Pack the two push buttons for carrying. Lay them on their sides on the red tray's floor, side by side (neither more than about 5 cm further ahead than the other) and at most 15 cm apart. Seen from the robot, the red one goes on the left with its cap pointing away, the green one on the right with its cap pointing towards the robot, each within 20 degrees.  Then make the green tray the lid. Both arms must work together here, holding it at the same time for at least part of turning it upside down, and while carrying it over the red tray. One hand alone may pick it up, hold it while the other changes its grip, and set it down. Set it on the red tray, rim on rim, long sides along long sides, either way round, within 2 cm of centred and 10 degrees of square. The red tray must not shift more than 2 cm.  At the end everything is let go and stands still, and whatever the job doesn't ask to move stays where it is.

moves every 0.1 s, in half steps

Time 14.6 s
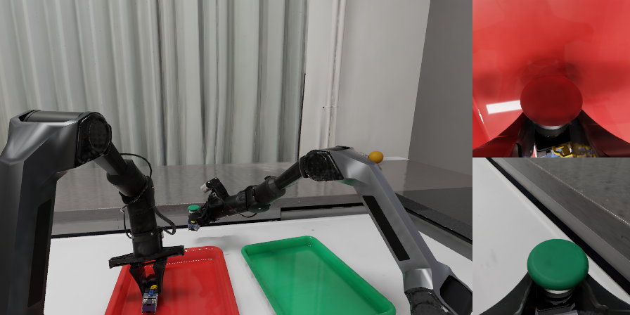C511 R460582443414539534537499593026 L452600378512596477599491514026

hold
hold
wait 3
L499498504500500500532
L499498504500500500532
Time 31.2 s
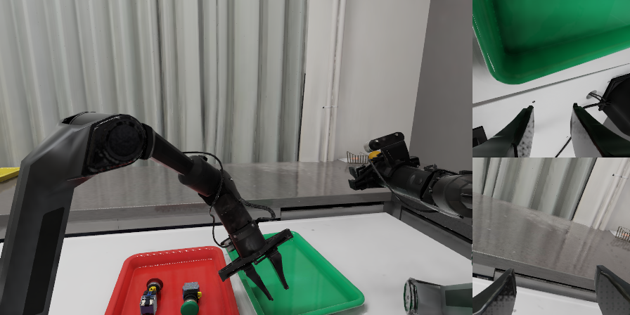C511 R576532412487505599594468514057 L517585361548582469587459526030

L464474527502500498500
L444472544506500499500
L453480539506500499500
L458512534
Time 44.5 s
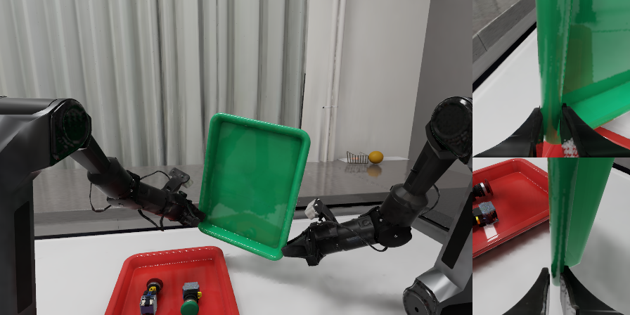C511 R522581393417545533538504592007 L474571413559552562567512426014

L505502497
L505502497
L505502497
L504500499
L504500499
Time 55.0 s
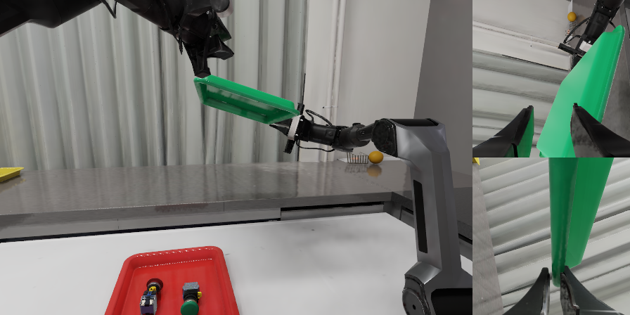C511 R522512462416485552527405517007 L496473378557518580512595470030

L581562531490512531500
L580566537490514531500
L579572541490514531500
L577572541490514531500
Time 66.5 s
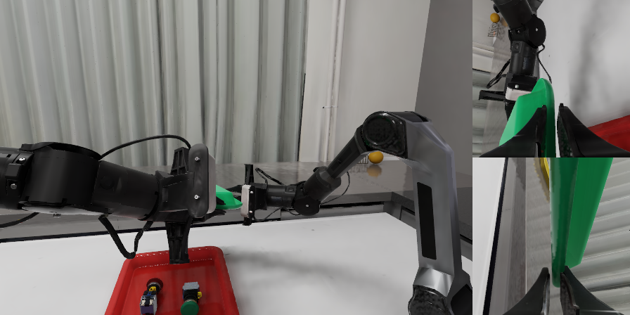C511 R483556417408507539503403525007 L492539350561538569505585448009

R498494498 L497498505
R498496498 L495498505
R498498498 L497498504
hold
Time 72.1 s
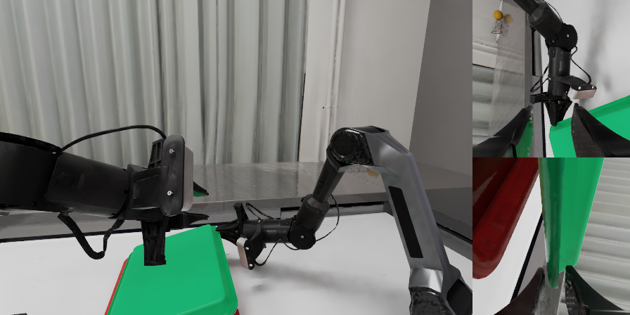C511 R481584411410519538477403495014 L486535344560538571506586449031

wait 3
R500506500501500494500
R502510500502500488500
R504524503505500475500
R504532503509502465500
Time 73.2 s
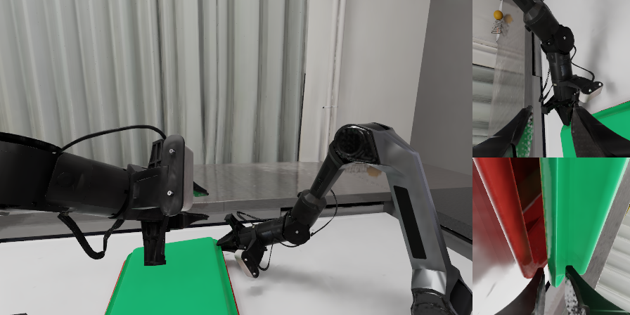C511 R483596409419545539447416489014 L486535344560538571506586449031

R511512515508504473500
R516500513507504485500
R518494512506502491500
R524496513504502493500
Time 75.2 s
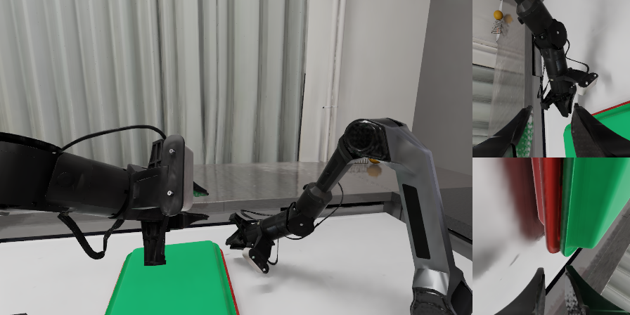C511 R489597412425552541438422487014 L486535344560538571506586449031

hold
R506494501500500500531
R512486502500498500531
R528468504500498500518
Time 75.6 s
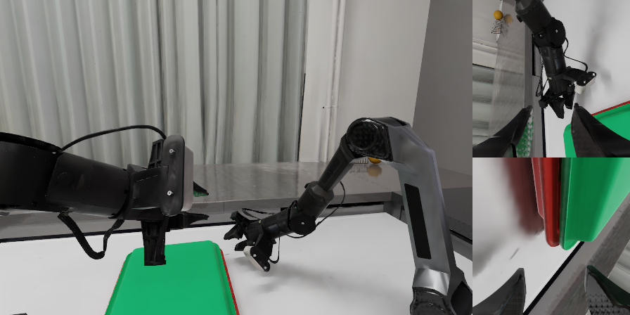C511 R490595413425552542439422487044 L486535344560538571506586449031

R540454504
R548446506
R552446505
R542462503
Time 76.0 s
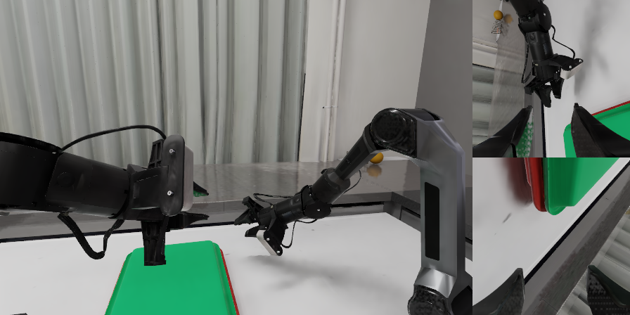C511 R497586414425551542439422485045 L486535344560538571506586449031

R533476501
R518494500
R508504500
R502508500
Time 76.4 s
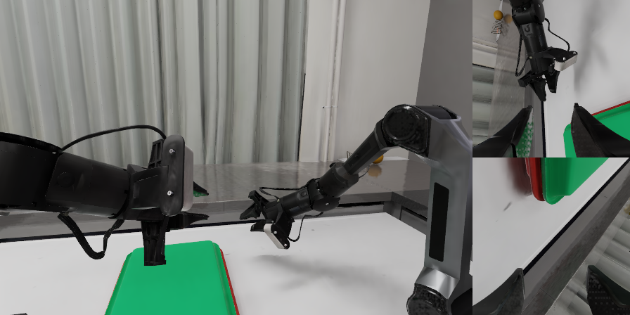C511 R501582414424551541439422485045 L486535344560538571506586449031

R502508500
R502508500
R502508500
R500508500
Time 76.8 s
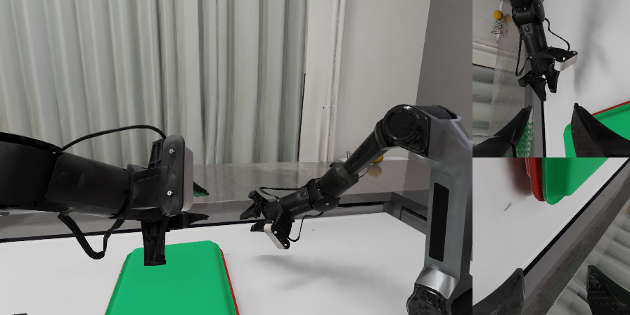C511 R501582414424551541439422485045 L486535344560538571506586449031

R502506500
R500506500
R500506500
R500506500
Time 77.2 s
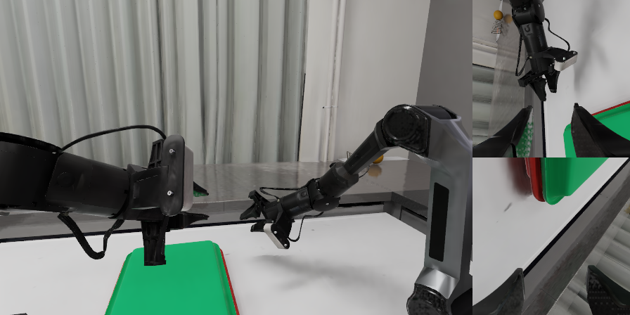C511 R501582414425551541439422486045 L486535344560538571506586449031

R500506500
R500504502
R500504500
hold
hold
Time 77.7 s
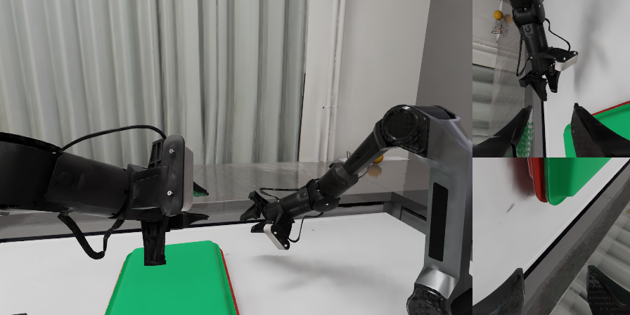C511 R501583414425552541439422486045 L486535344560538571506586449031

hold
hold
hold
hold
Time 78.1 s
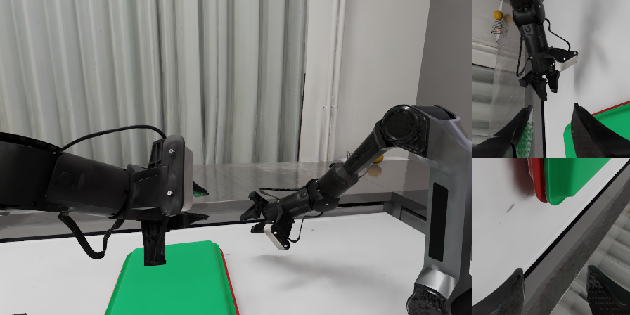C511 R501583414425552541439422486045 L486535344560538571506586449031

hold
hold
hold
hold
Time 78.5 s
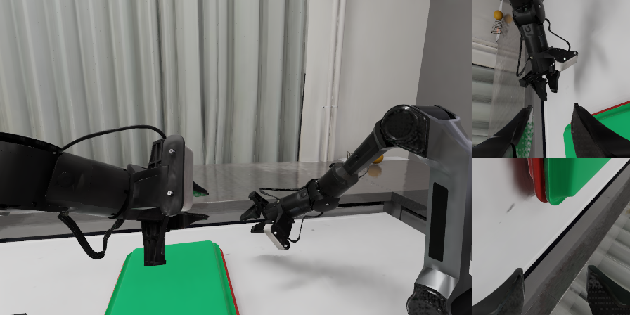C511 R501583414425552541439422486045 L486535344560538571506586449031

hold
hold
hold
hold
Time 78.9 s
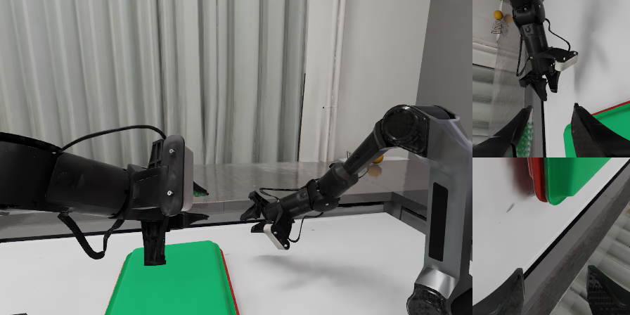C511 R501583414425552541439422486045 L486535344560538571506586449031

done
